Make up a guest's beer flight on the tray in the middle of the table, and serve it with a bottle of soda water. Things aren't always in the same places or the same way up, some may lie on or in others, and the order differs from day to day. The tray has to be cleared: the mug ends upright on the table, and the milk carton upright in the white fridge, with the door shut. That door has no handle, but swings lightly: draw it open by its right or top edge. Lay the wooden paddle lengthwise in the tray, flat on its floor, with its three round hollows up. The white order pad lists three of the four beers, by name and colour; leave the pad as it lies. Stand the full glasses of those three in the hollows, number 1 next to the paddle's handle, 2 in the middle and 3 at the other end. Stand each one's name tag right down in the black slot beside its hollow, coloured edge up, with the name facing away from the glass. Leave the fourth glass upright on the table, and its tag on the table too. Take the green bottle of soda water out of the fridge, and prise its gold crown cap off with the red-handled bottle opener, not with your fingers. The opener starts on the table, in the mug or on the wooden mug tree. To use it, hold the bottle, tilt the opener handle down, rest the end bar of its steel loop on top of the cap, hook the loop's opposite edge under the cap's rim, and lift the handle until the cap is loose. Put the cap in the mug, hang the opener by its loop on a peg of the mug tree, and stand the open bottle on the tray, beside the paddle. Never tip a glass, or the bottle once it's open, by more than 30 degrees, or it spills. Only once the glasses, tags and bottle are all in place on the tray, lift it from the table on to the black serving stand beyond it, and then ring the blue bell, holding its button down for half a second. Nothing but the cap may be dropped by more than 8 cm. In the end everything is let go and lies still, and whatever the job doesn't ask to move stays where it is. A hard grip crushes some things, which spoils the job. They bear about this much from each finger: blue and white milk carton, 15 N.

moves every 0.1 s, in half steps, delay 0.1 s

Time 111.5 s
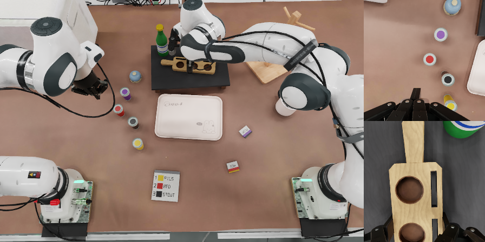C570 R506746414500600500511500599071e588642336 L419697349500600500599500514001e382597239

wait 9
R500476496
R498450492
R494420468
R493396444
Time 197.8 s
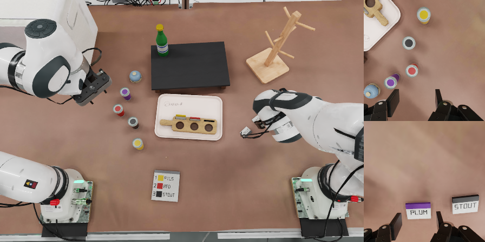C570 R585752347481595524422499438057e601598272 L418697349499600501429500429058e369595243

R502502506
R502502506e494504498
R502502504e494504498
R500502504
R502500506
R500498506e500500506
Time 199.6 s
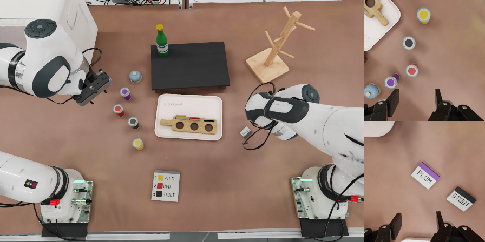C570 R570743352478595520490519402057e605596267 L418697349499600501429500429058e369595243

R434482455508376488500e562474539
R438486447508370488500e562474549
R445494441506366486500e561474557
R451500438506362486500e557476563
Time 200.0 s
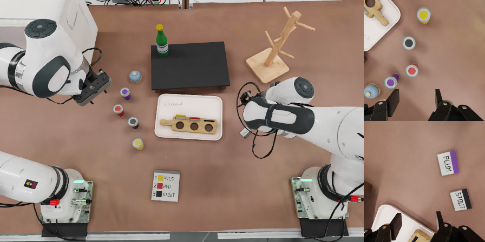C570 R559737349477596515558526422057e612594266 L418697349499600501429500429058e369595243

R461508434506360484500e551480566
R469516434504360484500e545482570
R479524432504358482500e539484574
R489530434504358480500e533488576
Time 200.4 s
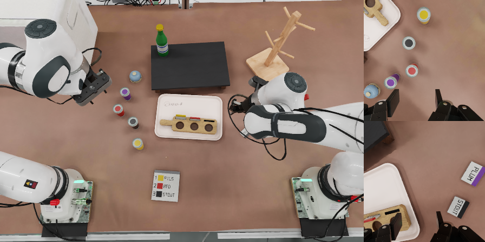C570 R554734343481598509596520481057e618592268 L418697349499600501429500429058e369595243

R499536436502356480500e527490578
R507542438500358478500e519492578
R517548442498360476500e513496578
R524552448498362474500e505498578
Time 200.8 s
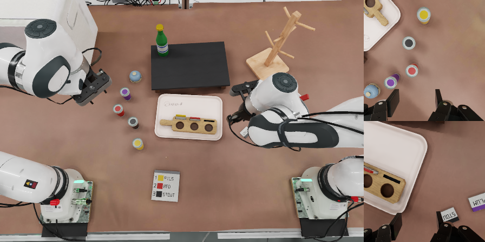C570 R553734338488599506590509542057e623591272 L418697349499600501429500429058e369595243

R532556452496364472500e499500578
R538558458494368472500e493502574
R542560464494374470500e485504572
R546562472494378468500e479506568
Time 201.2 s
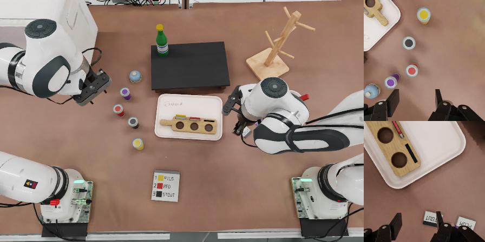C570 R556736333498600508538494592057e626590277 L418697349499600501429500429058e369595243

R550562478492384466500e475508564
R552562482492390464500e469508562
R552560488492398464500e467510558
R550558492492406466500e466510554
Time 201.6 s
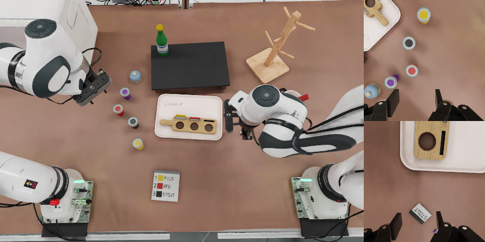C570 R560738333506599513484488598057e626590281 L418697349499600501429500429058e369595243

R550556494490414466500e464510550
R548554498490424468500e464510546
R546552500492434470500e462510544
R544550500492444472500e462510540
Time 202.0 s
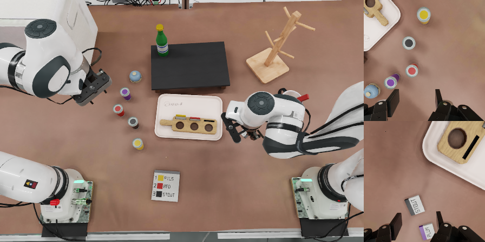C570 R563740334511598518448490585057e626590283 L418697349499600501429500429058e369595243

R540550496492456474500e462510538
R538548494490468478500e464510534
R534546492490478480500e464510532
R532544492490484482500
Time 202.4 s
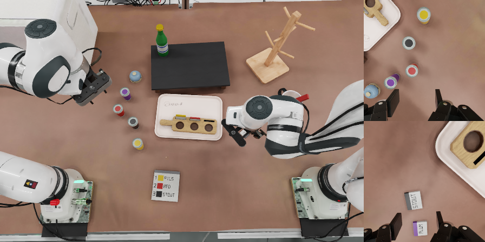C570 R565741335513597520436493577057e625590284 L418697349499600501429500429058e369595243

R532544492492486484500
R532544492492488484500
R532544492490490484500
R528540490492492486500
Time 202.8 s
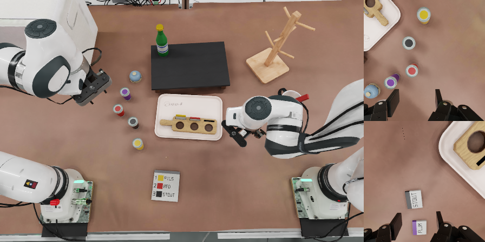C570 R566742335515597520434494575057e624590285 L418697349499600501429500429058e369595243

R520532492494494490500
R510522494496498494500
R504510496
hold
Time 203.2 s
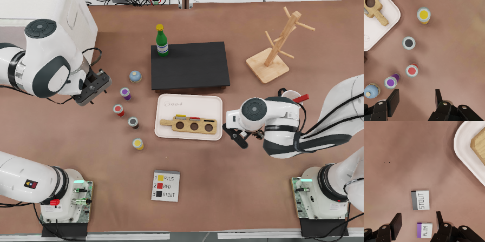C570 R569747334520597517432501573057e621591288 L418697349499600501429500429058e369595243

R500494500
R500494500
R502494498
R502494498
R502494498
R502494498
R502494498
R502494498
R502494498
R504494498
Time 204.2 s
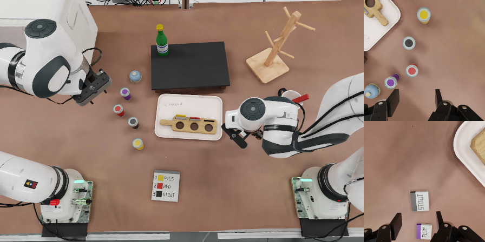C570 R568747334519597517432500573057e620592288 L418697349499600501429500429058e369595243

R504496498
R506498496
R506500496
R504502496
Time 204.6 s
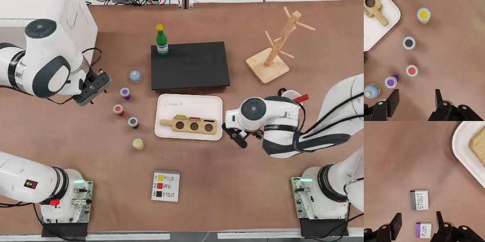C570 R568746334519597518432500573057e621591288 L418697349499600501429500429058e369595243

hold
hold
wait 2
R498520500500500500494
R496536500500500500494
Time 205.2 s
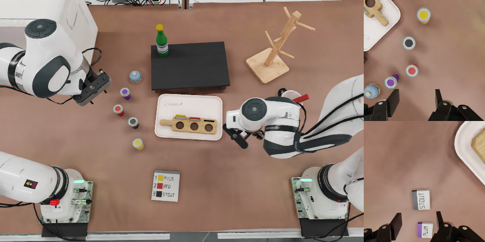C570 R569746334519597518432500573057e621591288 L418697349499600501429500429058e369595243

R496542500500500500494
R494552502
R492556504
R492556506
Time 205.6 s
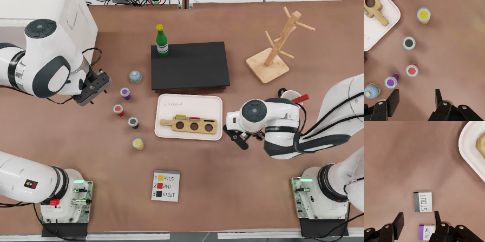C570 R569748333519597517432501573051e620592289 L418697349499600501429500429058e369595243

R490554508
R488544510
R486540510
R486538512
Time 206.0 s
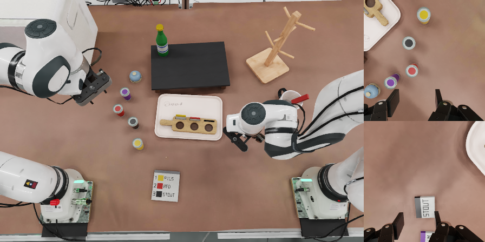C570 R570753332520597517432501573051e616593291 L418697349499600501429500429058e369595243

R486536512
R486538512
R486538512
R486536512
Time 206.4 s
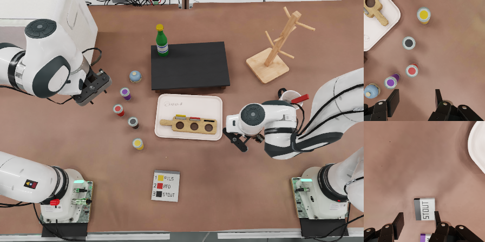C570 R570754333520597517432501573051e615594293 L418697349499600501429500429058e369595243

R486532510
R484528510
R484526510
R484524510
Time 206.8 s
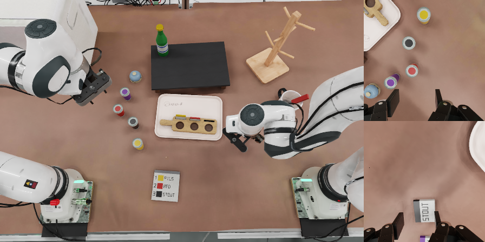C570 R570755333520597517432501573051e613594293 L418697349499600501429500429058e369595243

R486524510
R490524506
R494522504
R498514502
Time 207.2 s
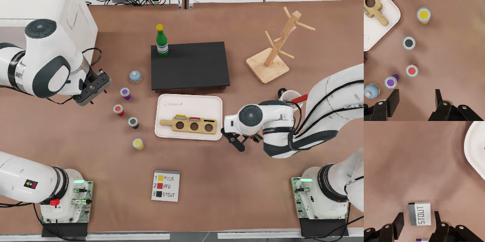C570 R568758334519597518432500573051e611595295 L418697349499600501429500429058e369595243

R500506502
hold
R502494500
R502492498
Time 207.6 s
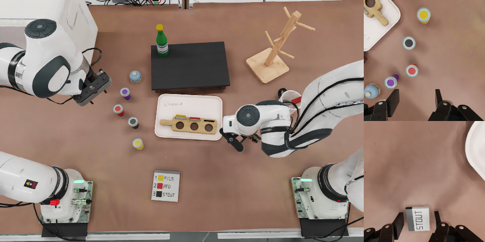C570 R568759334520597517432501573051e609597297 L418697349499600501429500429058e369595243

R502492498
R502492498
R502492498
R502492498
R502492498
R502492498
R504494498
R504496496
R506498496
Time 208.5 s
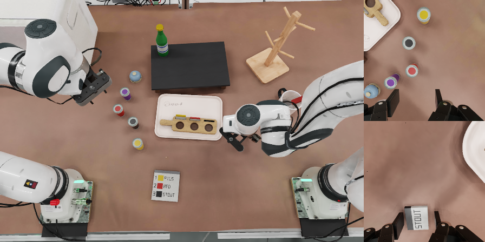C570 R568759334519597518432500573051e610596296 L418697349499600501429500429058e369595243

R504498496
hold
hold
R500500500500502500460
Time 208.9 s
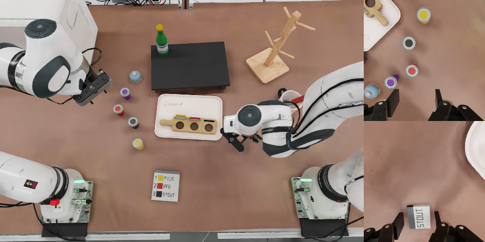C570 R568758334519597518432500573051e610596296 L418697349499600501429500429058e369595243

R500502500500502500460
R500502500500502500460
R500502500500500500465
R500502500500500500465
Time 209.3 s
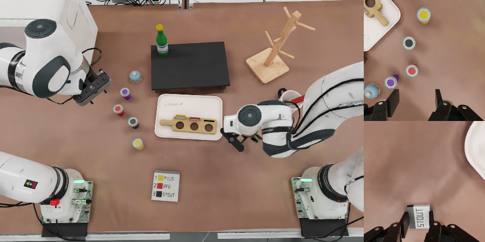C570 R568758334519597518432500573035e610596296 L418697349499600501429500429058e369595243

R500502500500500500465
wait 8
R498490498498514500490
R498480498498528500490
R496478496498542500490
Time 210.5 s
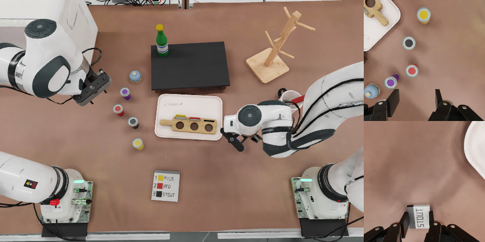C570 R568758334519597517435500576035e611596296 L418697349499600501429500429058e369595243

R494476494500550498490
R490478494500556498490
R488482492500558498490
R488486492498558498490
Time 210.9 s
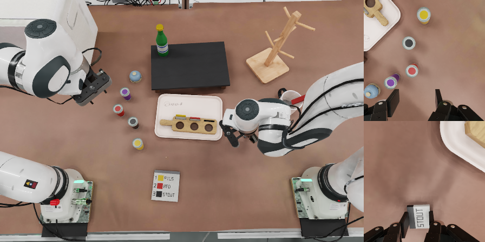C570 R568756333523597512458499591035e611595295 L418697349499600501429500429058e369595243

R488488490498556498490
R488490490496556498490
R488492490496558498490
R486494488496558498490
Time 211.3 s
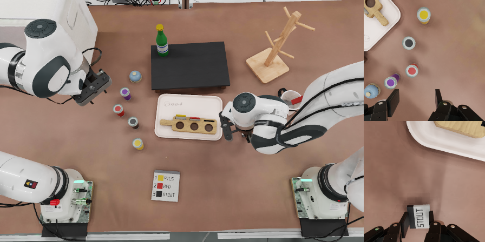C570 R568755333525597505485499599035e611595295 L418697349499600501429500429058e369595243

R486496490496558498490
R484498488496558500490
R484500488496558500490
R484502490494556498490
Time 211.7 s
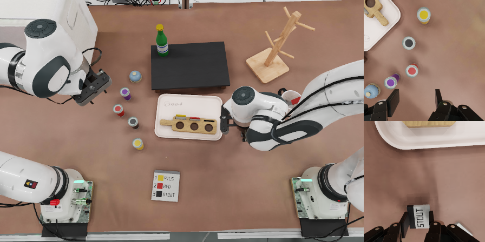C570 R567754332524597499514498599035e611595295 L418697349499600501429500429058e369595243

R486502490494556498490
R486506492494544498490
R486512494494532498490
R488518494494520498490
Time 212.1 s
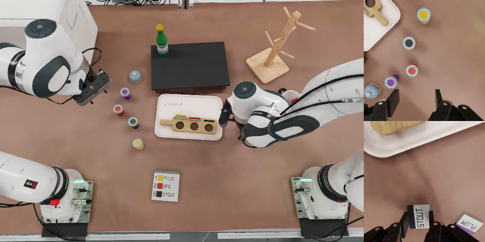C570 R567754331523597494535498594035e611595296 L418697349499600501429500429058e369595243

R488524494494512498490
R486528494494508498490
R486530496494506500490
R482526498494504500490
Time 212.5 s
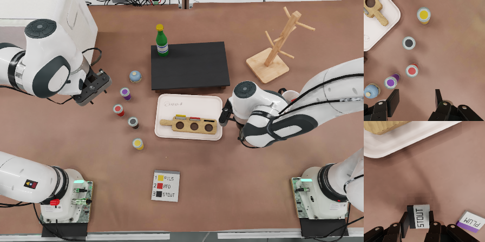C570 R567755330524597492539498592035e610596296 L418697349499600501429500429058e369595243

R482522500494504502490
R480516500494504502490
R480514500496504502490
R482512500
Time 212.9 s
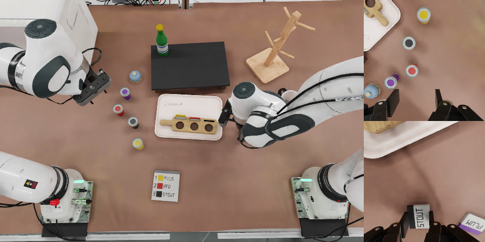C570 R567757330524597492540498592035e609597297 L418697349499600501429500429058e369595243

R482512500
R484512500
R488512500
R492508498
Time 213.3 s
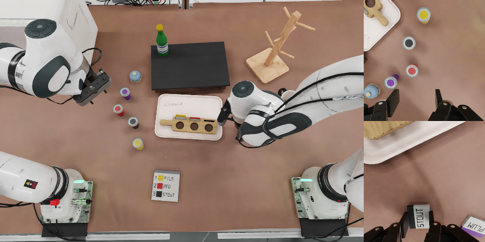C570 R566757331524597490542499591035e608597298 L418697349499600501429500429058e369595243

R496504496
hold
R502498496
hold
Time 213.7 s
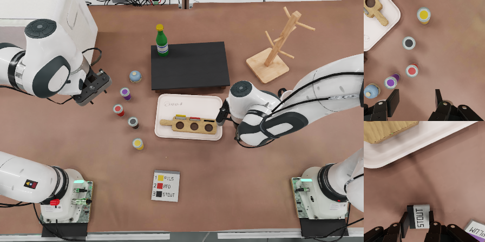C570 R565758331523597490541500591035e607598299 L418697349499600501429500429058e369595243

hold
R504498500
R504498500
R504498500
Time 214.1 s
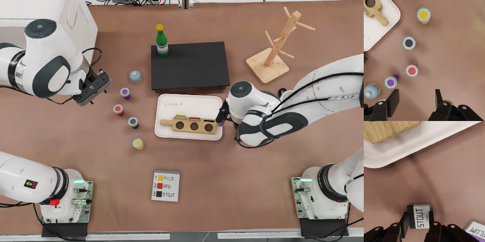C570 R565758331523597489541500591035e607598299 L418697349499600501429500429058e369595243

R504498500
R504498500
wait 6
R502498498500500500517
R502498498500500500517
R502498498500500500517
R502498498500500500511
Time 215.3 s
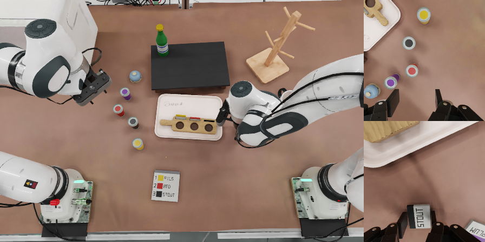C570 R565758330524597489541500591046e607598299 L418697349499600501429500429058e369595243

R498496502
R496496504
R496496504
R496496504
R496496502
R496496502
R498496502
hold
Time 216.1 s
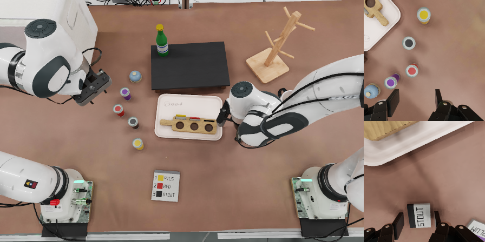C570 R565758330523597489541500591051e607598299 L418697349499600501429500429058e369595243

hold
R500486500500488496500
R500472498502476492500
R500468496504464486500
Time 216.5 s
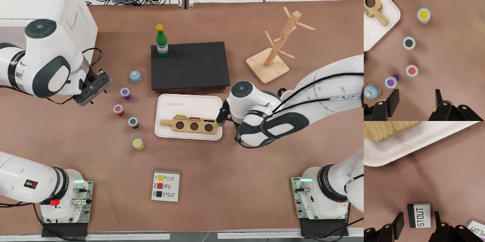C570 R565758330523597490539500592051e607598298 L418697349499600501429500429058e369595243

R502466496506454482500
R502472496508450482509
R502478496508448480509
R502484498508446480509
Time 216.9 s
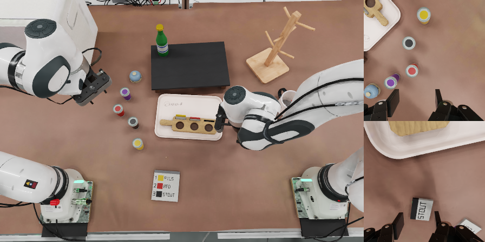C570 R565753329532595500515495599060e608596295 L418697349499600501429500429058e369595243

R502486500508446480500
R500486502508446480500
R500486502508446480500
R500486502508446480500
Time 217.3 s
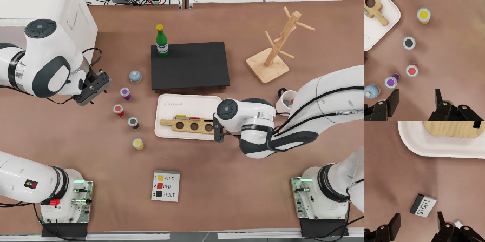C570 R565752328538592512488492599061e607596293 L418697349499600501429500429058e369595243

R500488504510446480500
R498488504510446480500
R498488504510446480500
R498490502510446480500
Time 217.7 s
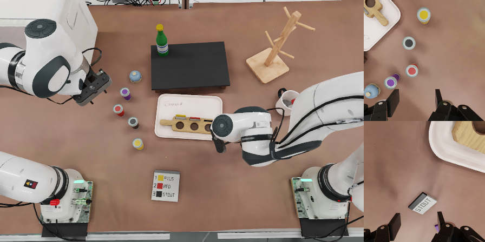C570 R564750328540588525462491592061e606596291 L418697349499600501429500429058e369595243

R500490502510446480500
R502492500510446480500
R502494500510444480500
R502494500510444480500
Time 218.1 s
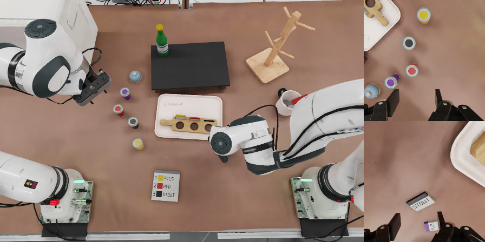C570 R564749328539583539439492578061e606596289 L418697349499600501429500429058e369595243

R502494498510444480500
R502492498510446480500
R500492498510446482500
R500490500508448484500
